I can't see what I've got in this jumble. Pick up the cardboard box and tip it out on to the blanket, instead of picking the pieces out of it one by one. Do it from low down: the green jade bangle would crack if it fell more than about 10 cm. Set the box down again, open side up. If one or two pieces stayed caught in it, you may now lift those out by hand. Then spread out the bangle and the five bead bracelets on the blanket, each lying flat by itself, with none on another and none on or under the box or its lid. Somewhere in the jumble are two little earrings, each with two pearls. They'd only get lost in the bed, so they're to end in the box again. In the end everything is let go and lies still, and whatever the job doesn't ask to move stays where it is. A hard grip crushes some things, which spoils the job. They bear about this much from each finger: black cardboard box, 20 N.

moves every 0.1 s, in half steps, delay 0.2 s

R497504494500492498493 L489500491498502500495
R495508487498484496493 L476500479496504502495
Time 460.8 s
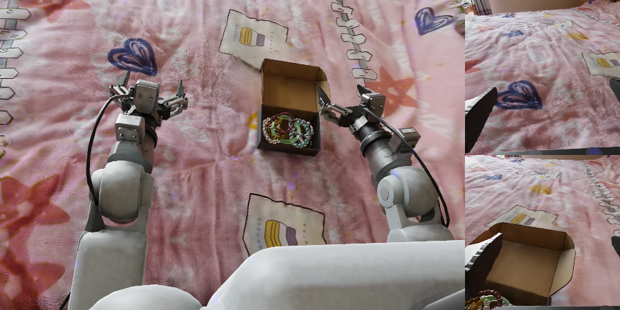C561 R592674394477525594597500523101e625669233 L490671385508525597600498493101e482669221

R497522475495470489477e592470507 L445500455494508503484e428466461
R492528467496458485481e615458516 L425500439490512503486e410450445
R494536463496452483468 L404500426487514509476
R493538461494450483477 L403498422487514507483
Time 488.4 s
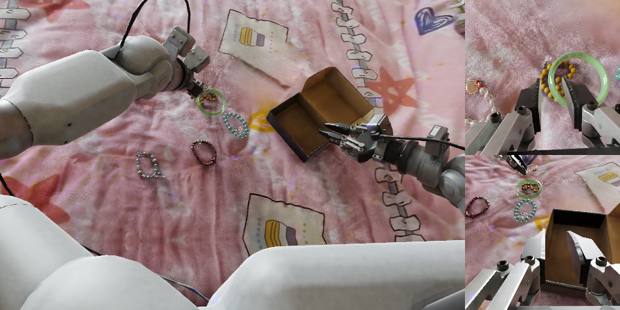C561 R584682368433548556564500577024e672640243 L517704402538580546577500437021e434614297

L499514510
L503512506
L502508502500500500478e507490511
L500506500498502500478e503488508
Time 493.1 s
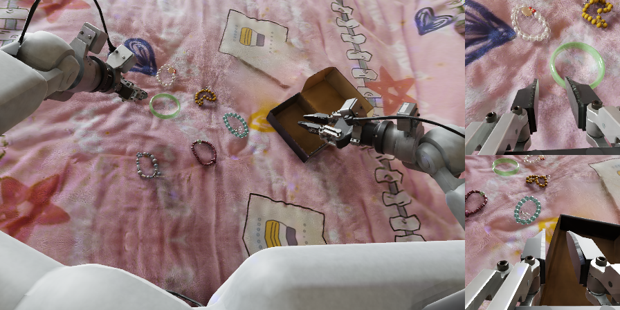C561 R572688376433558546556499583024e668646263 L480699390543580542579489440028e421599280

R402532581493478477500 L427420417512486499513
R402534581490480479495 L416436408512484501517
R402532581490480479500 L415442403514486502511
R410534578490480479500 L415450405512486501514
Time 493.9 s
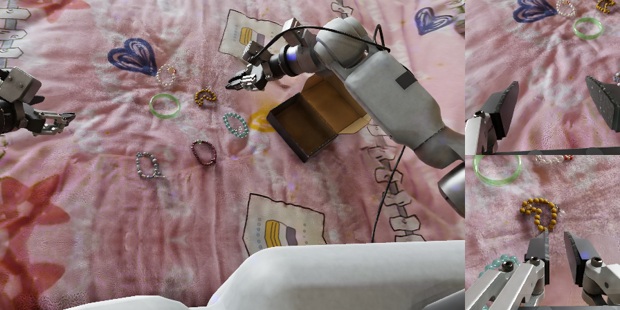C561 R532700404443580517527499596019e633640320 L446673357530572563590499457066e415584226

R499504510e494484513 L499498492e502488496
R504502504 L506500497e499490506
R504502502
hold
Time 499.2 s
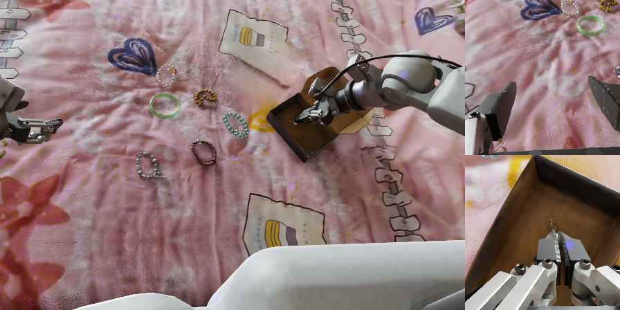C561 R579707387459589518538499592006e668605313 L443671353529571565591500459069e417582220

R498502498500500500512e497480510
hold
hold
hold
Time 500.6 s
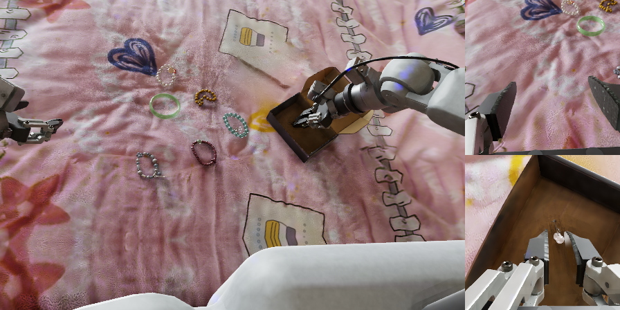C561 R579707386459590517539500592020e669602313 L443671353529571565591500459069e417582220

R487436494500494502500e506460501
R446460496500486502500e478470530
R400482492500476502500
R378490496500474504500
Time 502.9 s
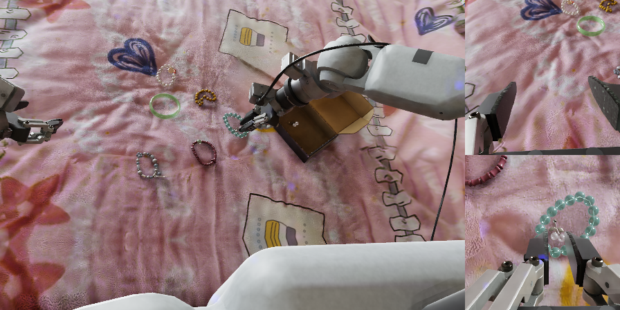C561 R543711380453588501507503600020e644602332 L443671353529571565591500459069e417582220

R498506502500500498481
R498502500500500500481
R498502498500500500487
R500502500500500500487
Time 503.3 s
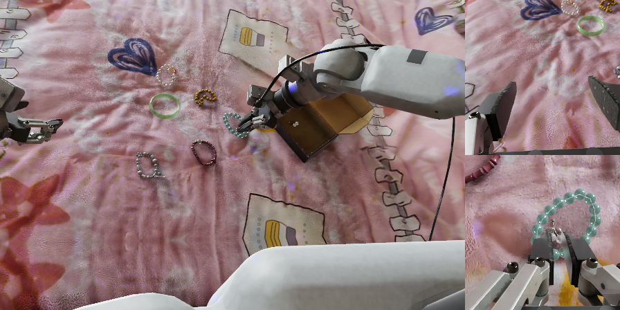C561 R543713380454589501507503600014e642602333 L443671353529571565591500459069e417582220

R500502498500500500487
R502492498
R504484498
R510462501
R512444503
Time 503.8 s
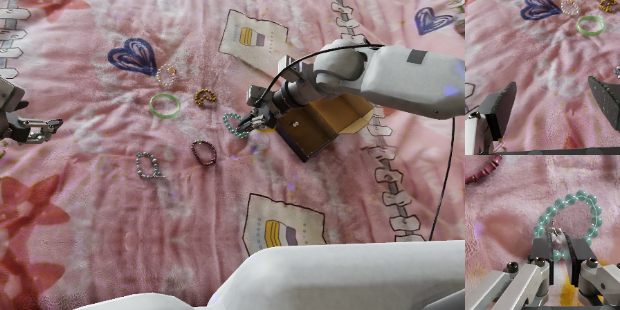C561 R543713380454589501507502600014e643601333 L443671353529571565591500459069e417582220

R507450505
R504464502
R502484498e500478502
R502494500e496482504
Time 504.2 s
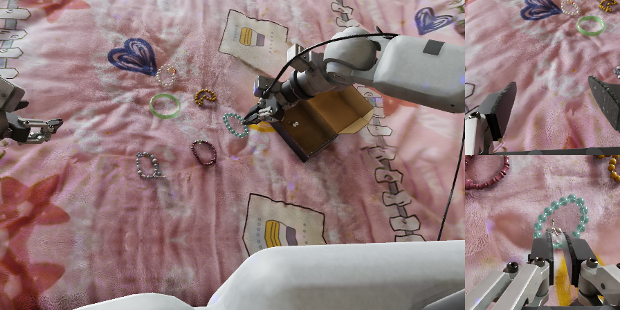C561 R545705380454589501507502600014e646597332 L443671353529571565591500459069e417582220

hold
hold
R496498500
R496496502
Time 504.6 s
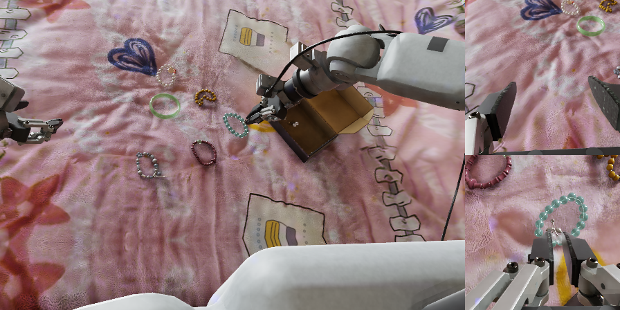C561 R546703380454589501507503600014e646594333 L443671353529571565591500459069e417582220

hold
hold
hold
hold
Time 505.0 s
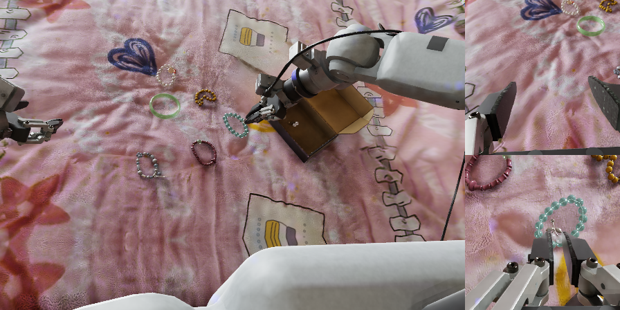C561 R546703380454589501507502600014e647594332 L443671353529571565591500459069e417582220

R512492499500504500490
R522482501500506500490
R554464502500516498490
R574450505502524498490
R596460503502526498490
R605478498502526498490e576472438
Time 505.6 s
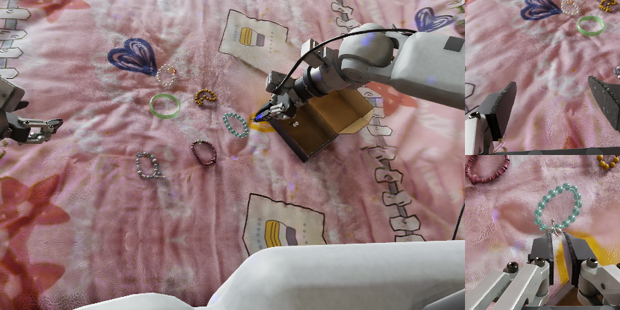C561 R553698380455589505515502599014e653591328 L443671353529571565591500459069e417582220

R609496499502528498490e568478438
R605506498502528498490
R571532496500516498490
R541554495
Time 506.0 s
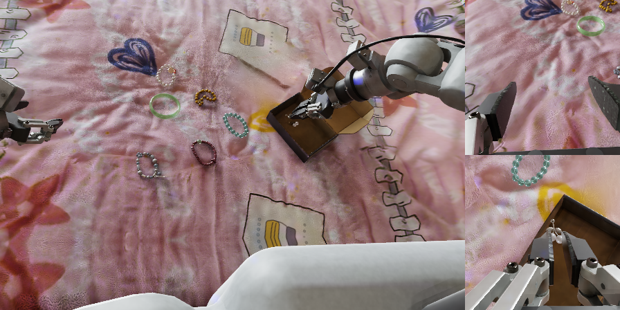C561 R574694382458589516535500594014e667587317 L443671353529571565591500459069e417582220

R523566495
R519566496
R508548497
R506534499e488500513
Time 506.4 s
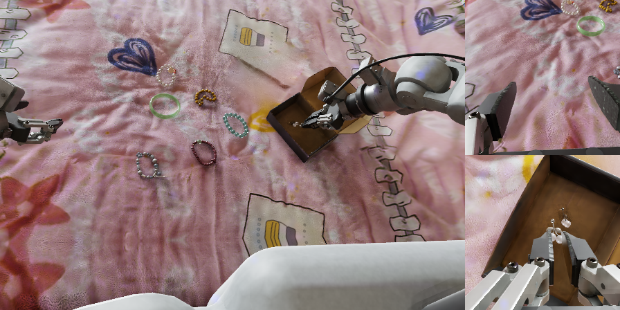C561 R582704381459589518539500592014e670589314 L443671353529571565591500459069e417582220

R504516500500500500514e491492509
R506504501500500500511
R504500502500500500509
hold
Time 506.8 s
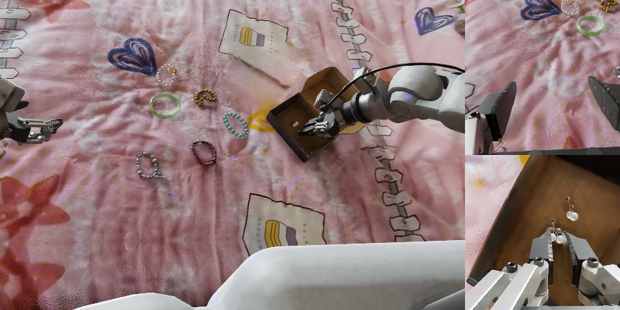C561 R582709381459590517539500592018e668590316 L443671353529571565591500459069e417582220

hold
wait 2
R508482497
R515464494
R529432493
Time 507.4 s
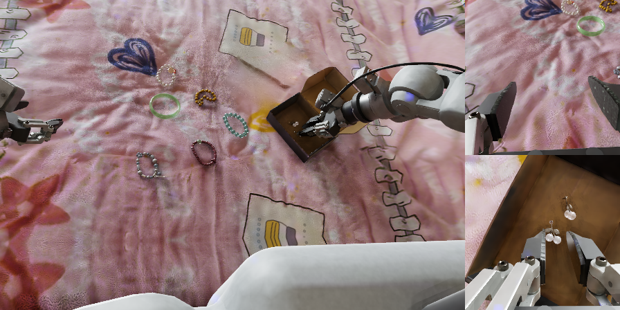C561 R583709381459590517539501592024e669590315 L443671353529571565591500459069e417582220

R536412488
R553396494511514513517
R565392494519528526517
R578396485520536533533
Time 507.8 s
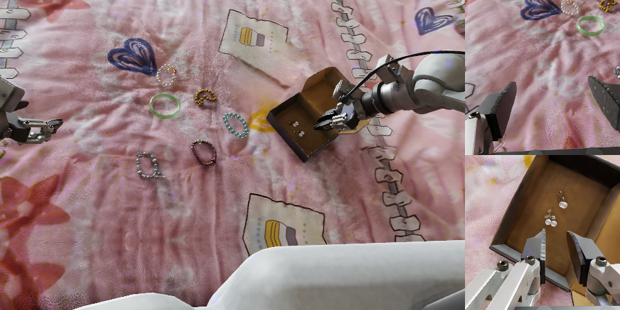C561 R589695379458589518540500592026e676585305 L443671353529571565591500459069e417582220

R571394482520534535524
R552420486515524526524
R534448488510516515513
R511474493505506507507
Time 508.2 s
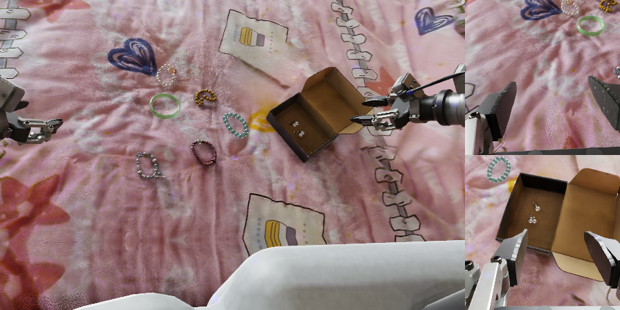C561 R605675377447575541560500580060e689586275 L443671353529571565591500459069e417582220

R502490498
R498496500
hold
hold
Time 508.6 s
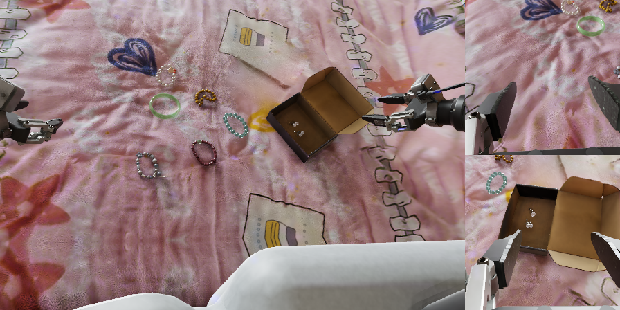C561 R608670376446571545564500577070e691588266 L443671353529571565591500459069e417582220

hold
hold
hold
hold
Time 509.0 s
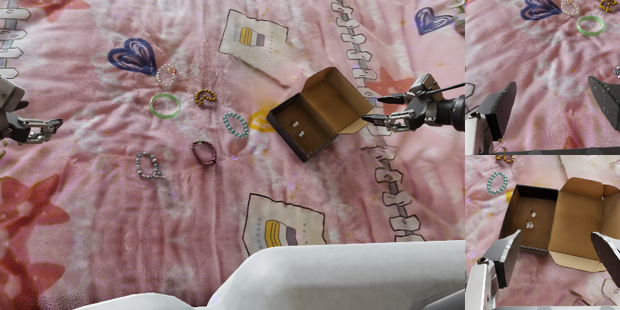C561 R608670376446571545564500577070e691588266 L443671353529571565591500459069e417582220

hold
hold
hold
hold
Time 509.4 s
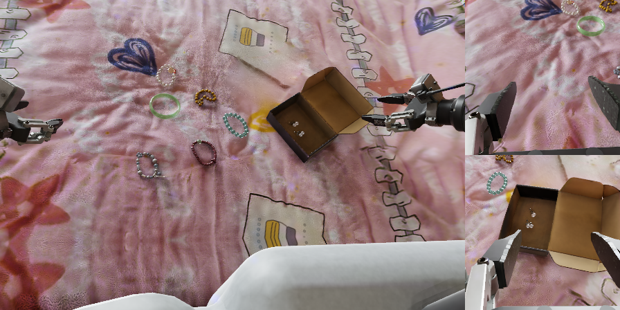C561 R608670376446570545564500577070e691588266 L443671353529571565591500459069e417582220

hold
hold
hold
hold
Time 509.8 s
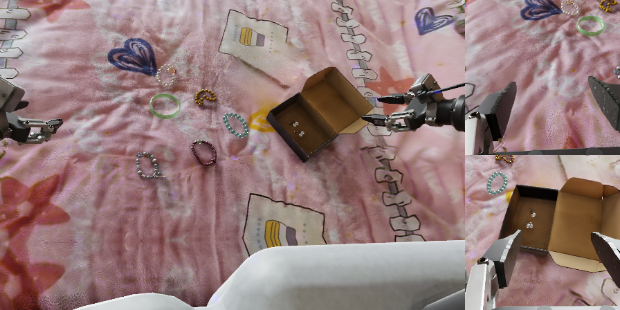C561 R608670376446570545564500577070e691588266 L443671353529571565591500459069e417582220

done
